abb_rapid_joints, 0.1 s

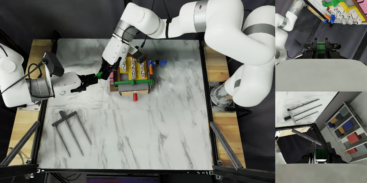R joints -18 14 -75 68 64 103, -2 82 299, -72 48 -50, -69 -55 47, 20. L joints -19 -45 -19 82 41 -132, -24 118 309, 40 -84 -38, 70 54 -47, 16. Camera -317 -66 991, 33 1 -94, 1 -100 0
T_ROB_R: MoveAbsJ [-17.8,14.5,-75.4,67.8,64.0,103.2], vmax, fine, tool0;
T_ROB_R: g_MoveTo 19.7;
T_ROB_L: MoveAbsJ [-19.1,-44.8,-19.3,82.0,41.1,-132.5], vmax, fine, tool0;
T_ROB_L: g_MoveTo 15.9;

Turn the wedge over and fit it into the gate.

T_ROB_R: MoveAbsJ [-17.8,14.5,-75.5,67.8,64.0,103.2], vmax, fine, tool0;
T_ROB_R: g_MoveTo 0.0;
T_ROB_L: g_MoveTo 0.0;
